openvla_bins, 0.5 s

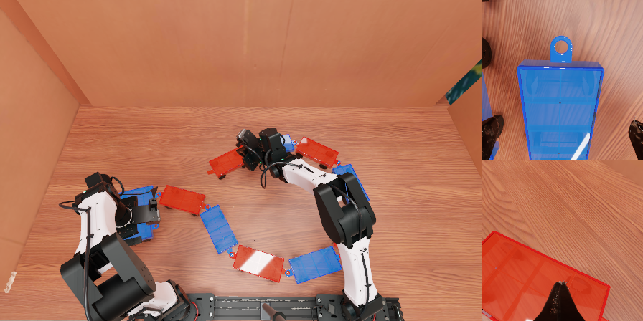R -6 -32 947, -68 -15 72, 56 -74 38, 0. L -334 211 812, 2 50 87, 29 83 -48, 97. Camera 890, -2 -48 -88

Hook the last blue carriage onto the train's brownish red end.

128 128 128 128 128 128 0 128 128 128 128 128 128 255
